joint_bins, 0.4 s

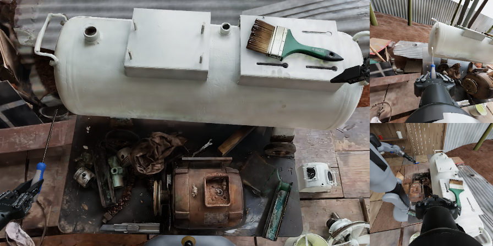R joints -110 -14 90 92 50 -27 -88, 415 -292 476, 11 66 -74, 99 -17 0, 0. L joints 155 -58 -91 -129 -65 20 27, 269 402 223, 76 -27 -59, -17 -96 22, 23. Camera 102 17 1013, 38 0 -92, -1 -100 0

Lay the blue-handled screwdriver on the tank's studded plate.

128 128 128 128 128 128 128 0 117 171 76 164 142 122 220 0
